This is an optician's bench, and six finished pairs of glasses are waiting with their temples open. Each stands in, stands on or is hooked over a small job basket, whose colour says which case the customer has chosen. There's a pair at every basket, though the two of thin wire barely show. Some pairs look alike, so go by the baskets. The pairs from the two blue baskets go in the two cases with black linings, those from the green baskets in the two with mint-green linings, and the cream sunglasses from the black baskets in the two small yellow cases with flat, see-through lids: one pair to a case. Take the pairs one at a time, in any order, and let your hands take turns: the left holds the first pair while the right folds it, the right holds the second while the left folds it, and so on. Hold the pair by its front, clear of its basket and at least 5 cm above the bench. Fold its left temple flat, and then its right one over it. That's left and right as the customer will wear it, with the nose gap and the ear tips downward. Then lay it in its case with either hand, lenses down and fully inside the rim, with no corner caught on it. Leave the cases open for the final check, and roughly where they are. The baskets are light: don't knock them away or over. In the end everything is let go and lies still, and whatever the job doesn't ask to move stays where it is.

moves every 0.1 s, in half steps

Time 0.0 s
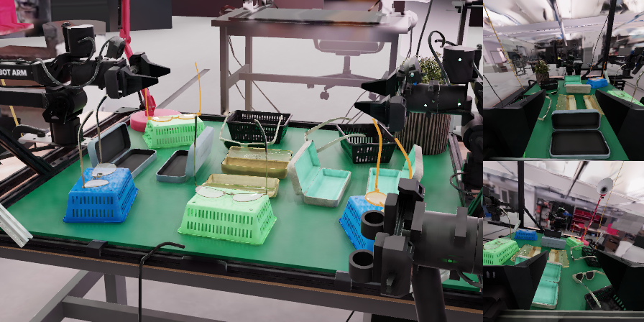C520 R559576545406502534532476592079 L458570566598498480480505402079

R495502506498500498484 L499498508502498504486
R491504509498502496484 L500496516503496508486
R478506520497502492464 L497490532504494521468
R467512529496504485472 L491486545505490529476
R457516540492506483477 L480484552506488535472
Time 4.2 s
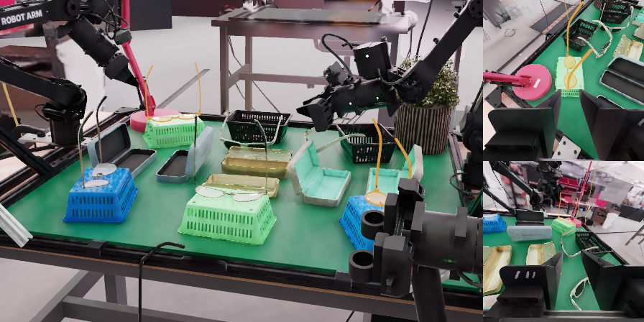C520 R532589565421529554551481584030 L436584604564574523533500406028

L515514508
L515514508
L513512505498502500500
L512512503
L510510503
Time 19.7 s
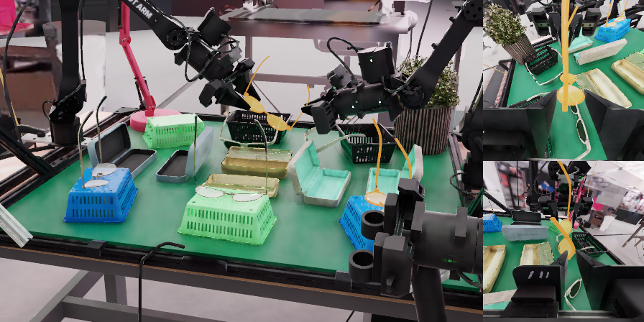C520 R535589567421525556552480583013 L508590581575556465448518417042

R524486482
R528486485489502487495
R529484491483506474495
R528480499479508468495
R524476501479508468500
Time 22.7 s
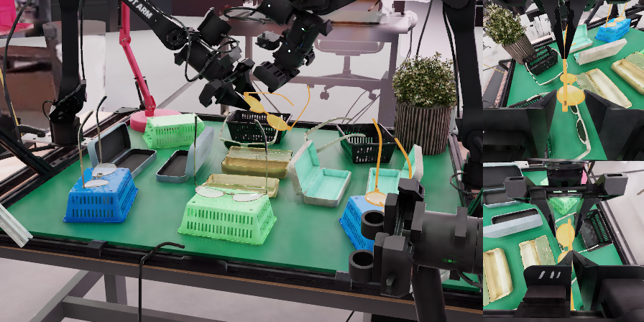C520 R517583577462582543552481583000 L508590581575556465448518417042

R499542510
R497540512
R497532508
R500518504
R503494494
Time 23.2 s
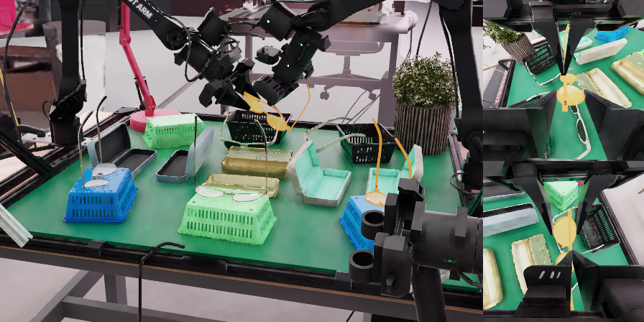C520 R517591579462582543553481583000 L507590581575556465448518417042

R509482491
R522454478502498502500
R535436470
R552444469503498506500
R559460472505498509500
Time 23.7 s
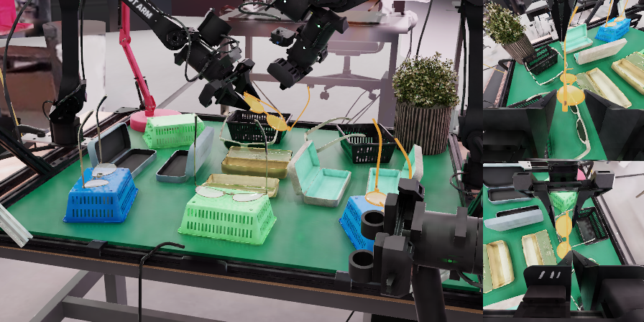C520 R523580573460581543551481584000 L507590581575556465448518417042

R557474476505500507500
R556494480505498507500
R562516481505498507500
R550520485504498504500
R532522479504498504500
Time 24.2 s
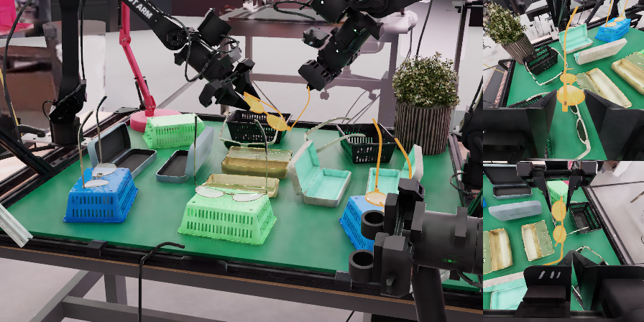C520 R538579568454576546552481583000 L507590581575556465448518417042

R527528473
R511536471502500502500
R494536477
R476516497502500504500
R466498514
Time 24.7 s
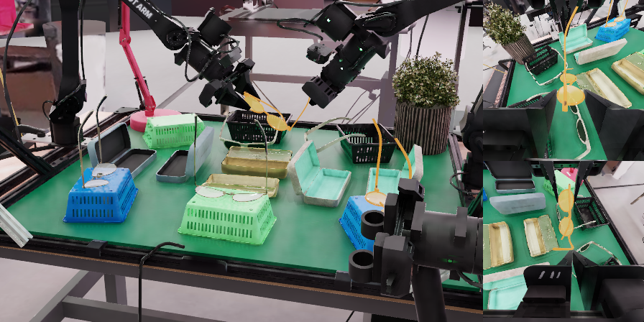C520 R537586564452574547552481583000 L507590581575556465448518417042

R451488529502500504500
R440490536504498504500
R461494524
R461504524504498504500
R452516531503498506500
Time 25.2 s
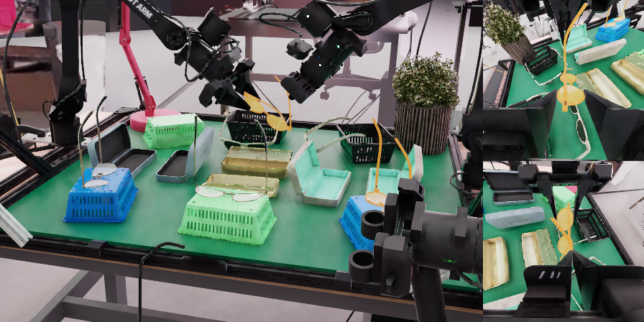C520 R528585570450572548552480583000 L507590581575556465448518417042

R461514528
R469514525
R471518523
R472518521502500502500
R483510512
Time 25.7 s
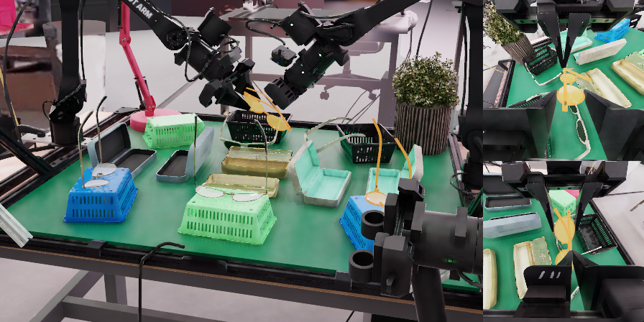C520 R519590577448570549552481583000 L507590581575556465448518417042

R487506509
R487508511
R494502503500500500518
R503494494500498500518
R502498498500500500513
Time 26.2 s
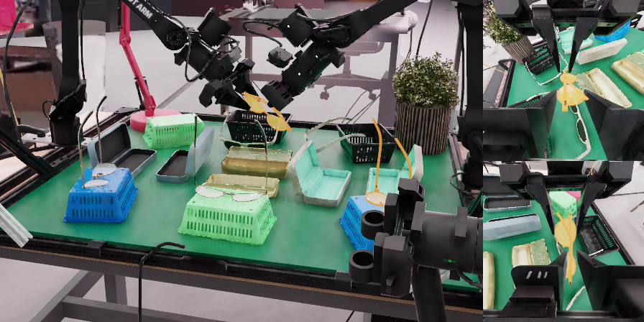C520 R517590578448570549552481583016 L507590581575556465448518417042

R498504502
R496508504
R496508504
R495508506
R495508506
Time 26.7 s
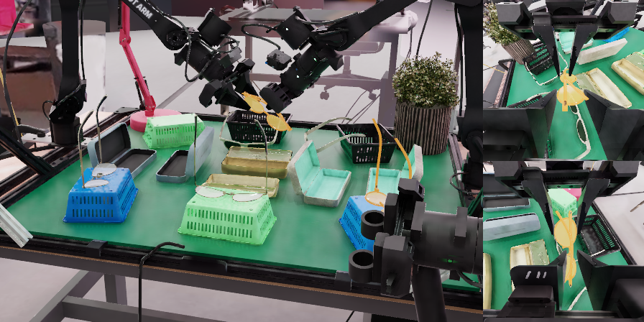C520 R516592579448570549552481583017 L507590581575556465448518417042

R498506502
R500502500500498500483
R500502500500498500483
R500498502500500500493
hold
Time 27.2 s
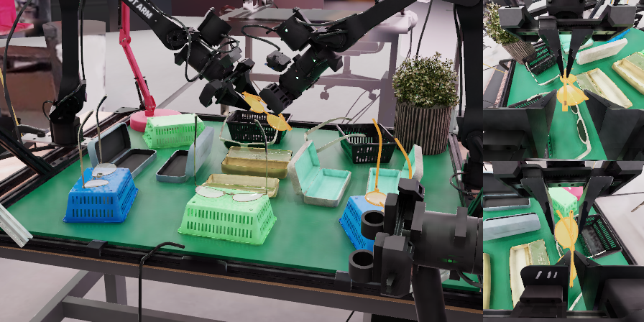C520 R516593579448570549552481583004 L508590581575556466448518416042

hold
hold
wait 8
L500500498500500500518
L500500500500500500518
R509506495500504500497 L487494505500502500516
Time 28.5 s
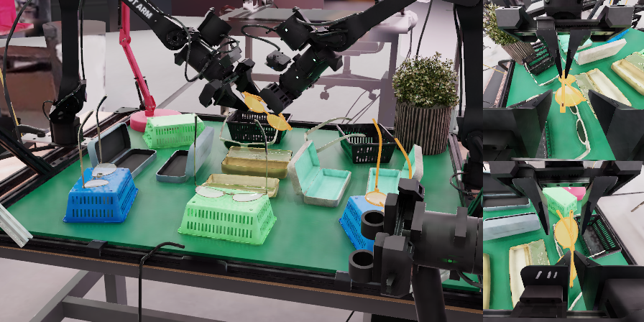C520 R516593579448570549552481583004 L507590581575556465448518417057

R515508490498510502497 L477484512500504500500
R527502477494516501497 L455476511502510502500
R534494467492520501497 L439470505502514504500
R534492467494520501497 L441474504502512504500
R532490465494520501497 L441482490500512502500
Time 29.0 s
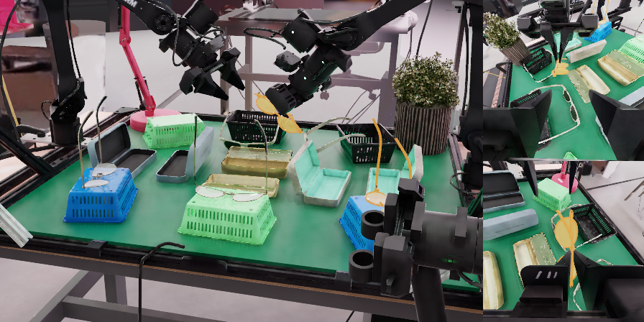C520 R523592573455572553564484575004 L495583582571557459440518422058

R532488461492522501497 L439488473500512502500
R535486457492524501497 L433488465502514504500
R523490474494514501497 L460492480502510502500
R521492472494514501497 L462494478502508502500
R526494465494518501497 L451494467502512502500
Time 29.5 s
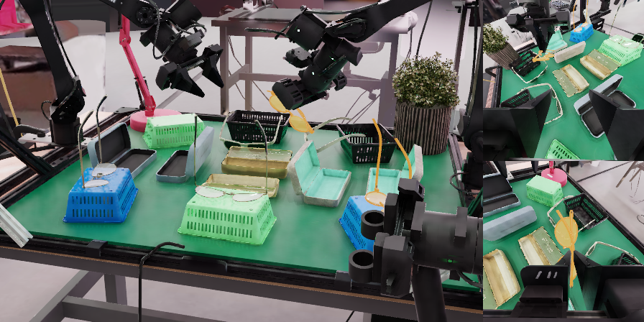C520 R530589565463574556575489565004 L483581575565559452432517428058

R531490453492522501497 L438496457500514504500
R521494472494514501497 L461498474500508502500
R521496472494514501497 L461498472502508502500
R524504460492518499497 L450496464502512504500
R530502449492522501497 L440496455502514504500
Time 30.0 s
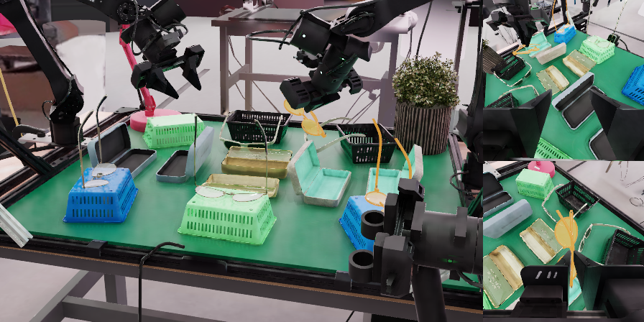C520 R536588555472578557585492552004 L470580566558561446425516436058

R522502468494516501497 L463496474500508502500
R518506468494514501497 L463496474502508502492
R523510458492516499497 L451496467502512504492
R526514448490522501497 L438496457502516504494
R516510467494514501497 L460498476502508504500
